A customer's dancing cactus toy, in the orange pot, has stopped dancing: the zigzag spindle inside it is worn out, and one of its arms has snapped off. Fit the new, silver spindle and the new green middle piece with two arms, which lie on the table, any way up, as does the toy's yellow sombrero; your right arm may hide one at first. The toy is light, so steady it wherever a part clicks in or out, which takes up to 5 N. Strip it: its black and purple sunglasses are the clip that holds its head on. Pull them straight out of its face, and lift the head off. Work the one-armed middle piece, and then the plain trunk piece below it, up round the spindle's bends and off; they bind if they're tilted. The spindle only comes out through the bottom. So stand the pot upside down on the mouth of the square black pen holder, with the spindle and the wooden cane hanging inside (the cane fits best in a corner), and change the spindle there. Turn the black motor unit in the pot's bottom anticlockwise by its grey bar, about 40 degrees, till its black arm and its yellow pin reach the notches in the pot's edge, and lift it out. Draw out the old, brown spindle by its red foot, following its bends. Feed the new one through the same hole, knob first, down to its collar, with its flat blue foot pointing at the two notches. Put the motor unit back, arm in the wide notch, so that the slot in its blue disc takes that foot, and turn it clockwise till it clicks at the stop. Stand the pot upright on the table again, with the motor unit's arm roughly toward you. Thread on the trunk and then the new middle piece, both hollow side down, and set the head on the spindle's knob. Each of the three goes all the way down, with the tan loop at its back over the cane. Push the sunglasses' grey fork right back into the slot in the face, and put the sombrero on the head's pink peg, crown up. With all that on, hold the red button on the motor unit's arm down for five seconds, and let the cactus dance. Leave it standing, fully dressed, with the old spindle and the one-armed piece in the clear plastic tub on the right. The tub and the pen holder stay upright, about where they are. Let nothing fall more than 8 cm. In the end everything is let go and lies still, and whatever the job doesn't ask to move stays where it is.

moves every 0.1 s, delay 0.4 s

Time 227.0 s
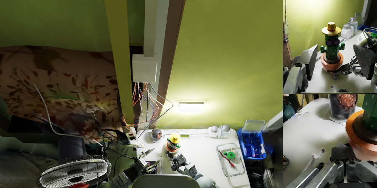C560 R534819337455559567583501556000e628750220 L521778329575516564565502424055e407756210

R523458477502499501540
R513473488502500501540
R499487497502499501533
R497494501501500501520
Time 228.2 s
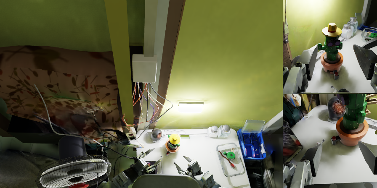C560 R547802324454558567583501556059e643721216 L521778329575516564565502424055e407756210

hold
hold
hold
hold
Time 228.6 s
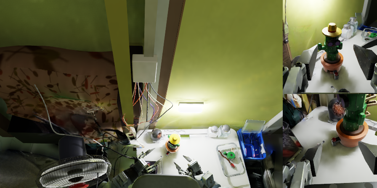C560 R547801324454558567583501556059e643721216 L521778329575516564565502424055e407756210

hold
hold
hold
hold
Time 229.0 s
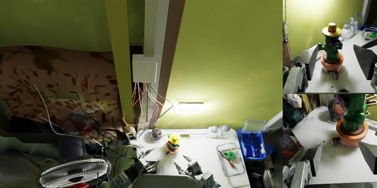C560 R547801324454558567583501556059e643721216 L521778329575516564565502424055e407756210

hold
hold
hold
hold
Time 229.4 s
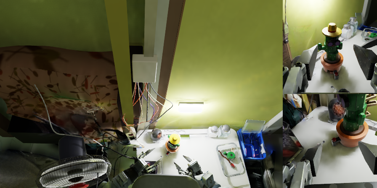C560 R547801324454558567583501556059e643721216 L521778329575516564565502424055e407756210

done
